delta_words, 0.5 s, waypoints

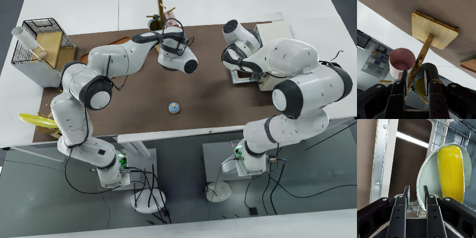R 378 940 745, 46 87 15, 83 -49 26, 26. L -35 876 829, -24 47 85, -78 43 -46, 27. Camera 1065, -1 93 37, 100 2 0

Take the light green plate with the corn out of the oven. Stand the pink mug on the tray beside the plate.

R right 1 near 1 tipaway 0 open 1 L right 25 down 17 away 120 tipaway 10 cw 10 tipleft 10 open 1
